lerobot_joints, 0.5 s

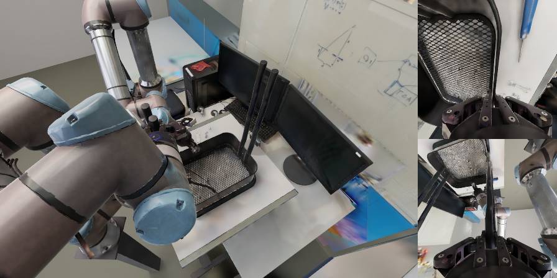R joints 59 -98 76 -12 -54 -158, 303 -169 530, -27 85 -46, -95 -30 0, 23. L joints 21 -90 132 -132 -61 -101, 383 50 98, 46 16 -87, -50 86 -11, 6. Camera 438 -502 941, -1 58 -81, 100 2 0
{"right_j1.pos": 59.1, "right_j2.pos": -98.5, "right_j3.pos": 76.0, "right_j4.pos": -12.2, "right_j5.pos": -54.4, "right_j6.pos": -157.5, "right_grip.pos": 27, "left_j1.pos": 20.9, "left_j2.pos": -90.3, "left_j3.pos": 132.1, "left_j4.pos": -132.3, "left_j5.pos": -61.3, "left_j6.pos": -100.7, "left_grip.pos": 7}

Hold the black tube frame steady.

{"right_j1.pos": 59.1, "right_j2.pos": -98.5, "right_j3.pos": 76.0, "right_j4.pos": -12.2, "right_j5.pos": -54.4, "right_j6.pos": -157.5, "right_grip.pos": 0, "left_j1.pos": 20.9, "left_j2.pos": -89.5, "left_j3.pos": 132.7, "left_j4.pos": -133.4, "left_j5.pos": -61.3, "left_j6.pos": -100.6, "left_grip.pos": 0}
